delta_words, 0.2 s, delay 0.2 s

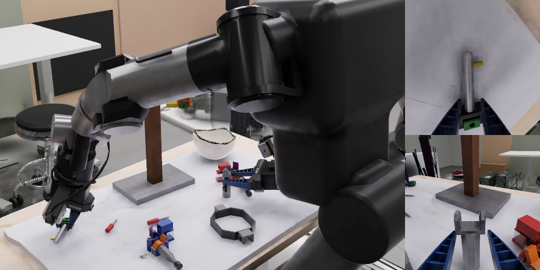R 74 712 1351, -95 17 26, 26 0 97, 39. L -346 749 1178, -25 96 8, -96 -26 11, 23. Camera 768, 0 40 92, 100 0 0

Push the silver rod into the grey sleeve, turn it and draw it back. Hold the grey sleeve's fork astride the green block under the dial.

R left 5 down 1 tipaway 0 close 39 L right 1 down 3 ccw 1 close 23
